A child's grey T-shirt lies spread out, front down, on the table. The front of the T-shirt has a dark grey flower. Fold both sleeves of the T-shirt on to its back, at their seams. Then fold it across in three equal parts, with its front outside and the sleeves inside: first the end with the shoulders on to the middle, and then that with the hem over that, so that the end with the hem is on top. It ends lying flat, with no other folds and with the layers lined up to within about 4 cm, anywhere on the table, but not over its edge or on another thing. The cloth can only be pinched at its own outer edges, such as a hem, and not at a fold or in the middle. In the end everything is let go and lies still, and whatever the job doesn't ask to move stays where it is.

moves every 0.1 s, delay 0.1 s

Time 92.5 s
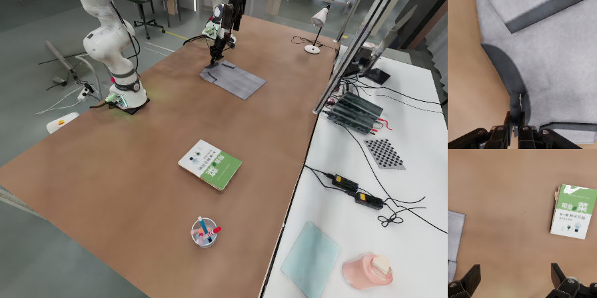C553 R514569431497600501465500406087e405520468 L492672577463592487562514423011e519530668

L512470491501497509490
L514473490501497509490
L515475488501497508490
L518478486501496508490
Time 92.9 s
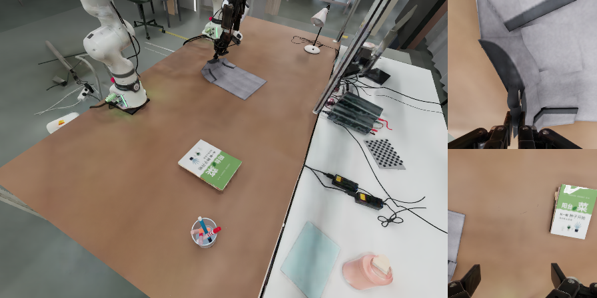C553 R514569431497600501465500406087e405520468 L498661572452587486563522426011e521528672

L520480486502496508490
L522484483503496508490
L523487481503495507490
L524491480504495507490
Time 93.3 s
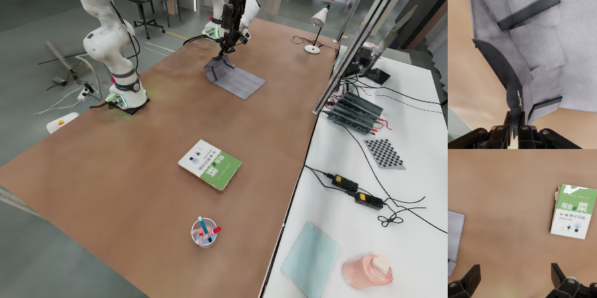C553 R514569431497600501465500406087e405520468 L508654565444582485566532431011e527530671

L525493481504495506490
L526498480504496506490
L526502479505495506490
L525507480506495505490
